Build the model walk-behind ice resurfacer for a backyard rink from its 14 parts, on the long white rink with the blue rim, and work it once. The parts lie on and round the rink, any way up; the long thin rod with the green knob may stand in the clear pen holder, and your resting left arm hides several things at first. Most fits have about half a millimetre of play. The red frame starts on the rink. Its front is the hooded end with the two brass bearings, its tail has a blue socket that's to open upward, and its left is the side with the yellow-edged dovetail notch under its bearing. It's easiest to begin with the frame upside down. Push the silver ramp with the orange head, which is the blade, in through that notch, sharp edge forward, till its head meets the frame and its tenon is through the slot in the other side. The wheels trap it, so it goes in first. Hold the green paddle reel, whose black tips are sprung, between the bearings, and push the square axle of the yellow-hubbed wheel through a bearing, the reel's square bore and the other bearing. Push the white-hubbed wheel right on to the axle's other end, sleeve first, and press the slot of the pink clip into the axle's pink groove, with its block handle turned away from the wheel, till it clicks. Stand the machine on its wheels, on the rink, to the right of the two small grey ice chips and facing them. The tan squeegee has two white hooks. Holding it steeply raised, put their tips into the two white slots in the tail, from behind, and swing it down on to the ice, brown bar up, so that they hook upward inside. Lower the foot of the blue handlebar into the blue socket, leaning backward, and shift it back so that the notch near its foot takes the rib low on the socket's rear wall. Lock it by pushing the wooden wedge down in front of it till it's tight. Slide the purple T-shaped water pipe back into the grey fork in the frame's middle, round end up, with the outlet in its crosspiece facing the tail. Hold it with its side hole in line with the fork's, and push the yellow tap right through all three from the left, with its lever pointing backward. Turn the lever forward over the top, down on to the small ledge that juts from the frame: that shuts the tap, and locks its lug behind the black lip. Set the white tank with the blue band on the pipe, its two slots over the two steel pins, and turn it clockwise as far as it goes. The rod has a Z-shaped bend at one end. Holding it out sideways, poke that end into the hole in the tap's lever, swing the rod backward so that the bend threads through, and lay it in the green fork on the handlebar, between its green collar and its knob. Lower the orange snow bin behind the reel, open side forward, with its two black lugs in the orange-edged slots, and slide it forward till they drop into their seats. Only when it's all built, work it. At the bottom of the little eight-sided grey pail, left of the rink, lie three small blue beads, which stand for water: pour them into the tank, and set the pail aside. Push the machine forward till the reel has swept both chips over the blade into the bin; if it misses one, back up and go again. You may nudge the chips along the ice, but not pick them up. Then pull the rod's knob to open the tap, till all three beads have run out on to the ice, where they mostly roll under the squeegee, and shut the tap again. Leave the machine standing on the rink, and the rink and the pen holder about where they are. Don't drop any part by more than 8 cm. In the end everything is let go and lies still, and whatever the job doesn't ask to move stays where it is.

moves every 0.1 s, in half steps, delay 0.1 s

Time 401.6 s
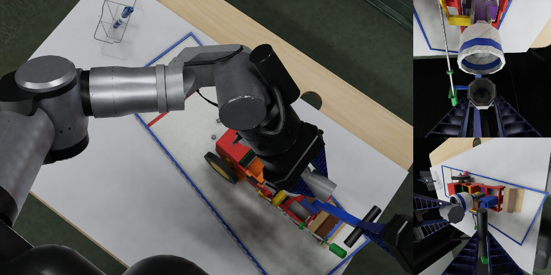C576 R559749274450574545554568450015e582668187 L543749289551577462560499580038e441689307

L493500508478496471490
L493500508475496470490e478544462
L492502506475498470490
L491502509476496472490
